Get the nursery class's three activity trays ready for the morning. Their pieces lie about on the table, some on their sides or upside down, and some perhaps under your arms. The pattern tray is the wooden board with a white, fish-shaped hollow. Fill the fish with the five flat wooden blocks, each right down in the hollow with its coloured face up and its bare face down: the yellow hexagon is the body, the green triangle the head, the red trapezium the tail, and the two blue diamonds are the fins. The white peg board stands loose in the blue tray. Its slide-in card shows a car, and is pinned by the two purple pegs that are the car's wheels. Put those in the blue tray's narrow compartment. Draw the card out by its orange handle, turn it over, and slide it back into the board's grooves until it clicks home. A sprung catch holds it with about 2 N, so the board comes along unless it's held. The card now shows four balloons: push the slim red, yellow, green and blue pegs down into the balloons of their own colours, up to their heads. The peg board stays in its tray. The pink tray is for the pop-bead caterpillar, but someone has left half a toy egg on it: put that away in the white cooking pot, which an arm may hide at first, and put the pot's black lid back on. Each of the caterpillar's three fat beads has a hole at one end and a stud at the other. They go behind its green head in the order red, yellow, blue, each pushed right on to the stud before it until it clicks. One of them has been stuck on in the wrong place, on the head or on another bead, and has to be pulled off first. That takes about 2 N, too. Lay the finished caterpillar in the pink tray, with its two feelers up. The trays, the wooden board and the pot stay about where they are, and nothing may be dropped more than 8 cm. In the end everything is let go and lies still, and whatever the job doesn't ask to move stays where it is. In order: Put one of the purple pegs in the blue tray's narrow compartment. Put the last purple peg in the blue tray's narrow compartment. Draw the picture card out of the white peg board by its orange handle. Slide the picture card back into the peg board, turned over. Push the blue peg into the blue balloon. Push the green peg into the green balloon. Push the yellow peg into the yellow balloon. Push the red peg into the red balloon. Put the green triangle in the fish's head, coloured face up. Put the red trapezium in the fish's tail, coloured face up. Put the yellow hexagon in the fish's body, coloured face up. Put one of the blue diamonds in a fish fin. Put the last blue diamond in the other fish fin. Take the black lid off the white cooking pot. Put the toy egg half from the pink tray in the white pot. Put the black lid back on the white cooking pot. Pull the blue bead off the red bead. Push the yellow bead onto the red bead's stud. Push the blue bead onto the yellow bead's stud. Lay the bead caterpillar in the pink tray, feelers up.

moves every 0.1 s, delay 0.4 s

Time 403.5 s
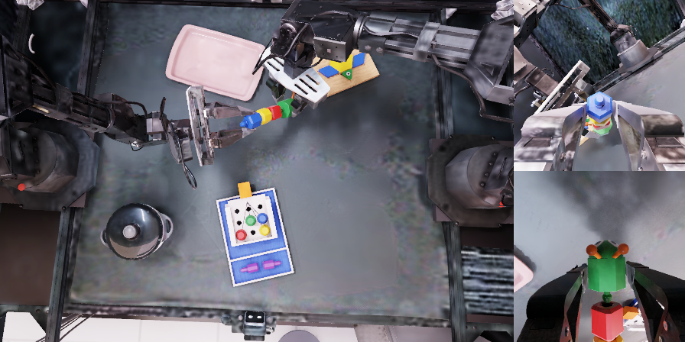C581 R517661308507597477567478429036 L499642296600495507491441580025

hold
R498498499
R497497499
R495496498
R493495497
R492494497
R490493497
R491495496
R493497496
R494497497
R495498497
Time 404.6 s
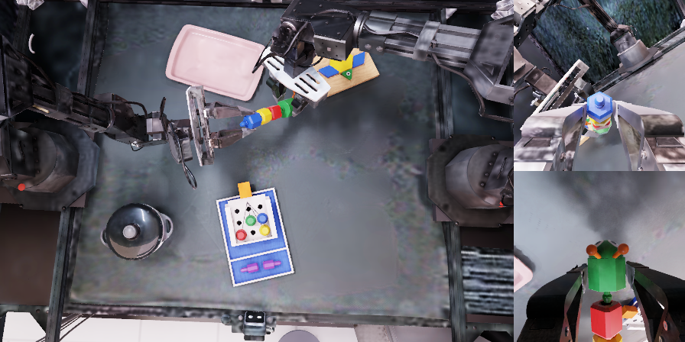C581 R516660308508597477567478429036 L499642296600495507491441580025

R494498497
R495498498
R497498498
hold
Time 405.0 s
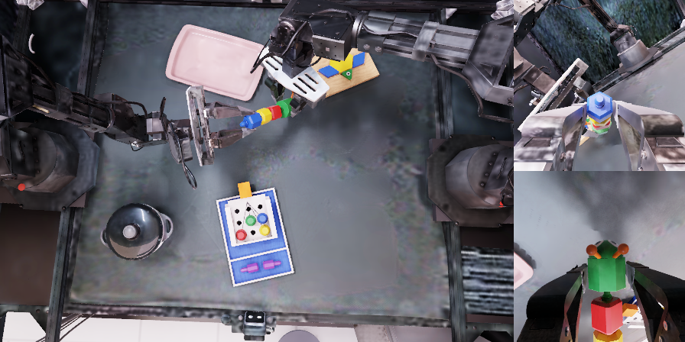C581 R516659308508597477567478429036 L499642296600495507491441580025

hold
hold
R498498499
R495496496
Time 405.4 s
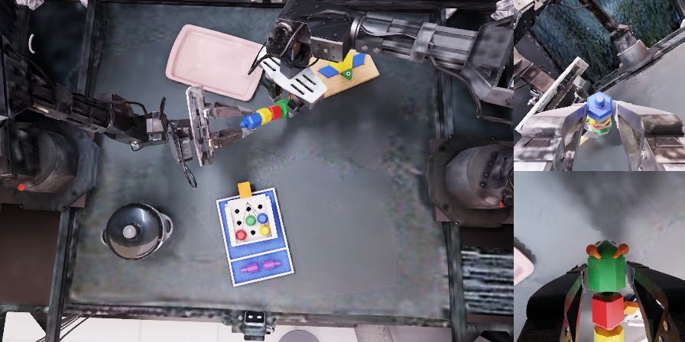C581 R515659307507597477567478429036 L499642296600495507491441580025

R494495496
R493494494
R496496497
R497498498
R497498498
R497498498
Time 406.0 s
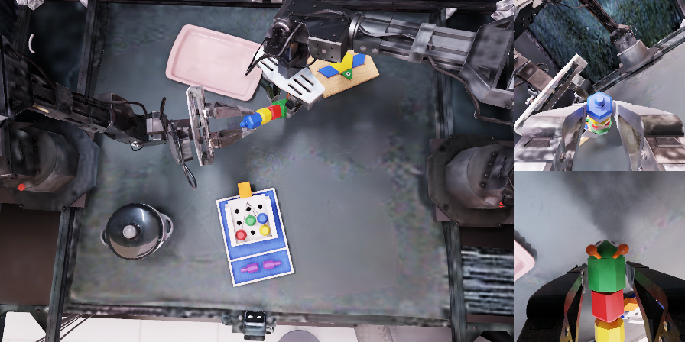C581 R513658306507597477567478429036 L499642296600495507491441580025

R496498497
R497498498
R498499499
R501501501
R502501502
R502501502
R503501501
R502501501
R503501501
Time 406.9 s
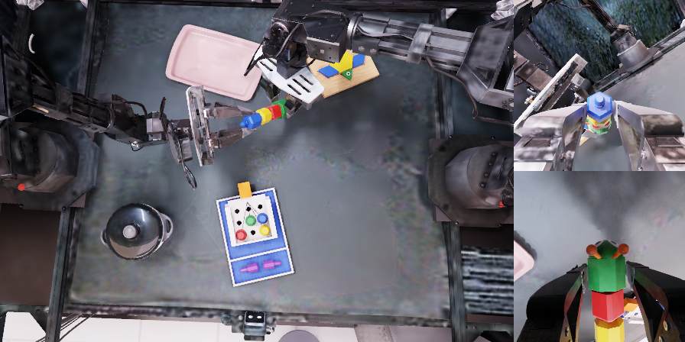C581 R513658306508597478567478429036 L499642296600495507491441580025

R502501501
R502500501
R503499501
R502499501
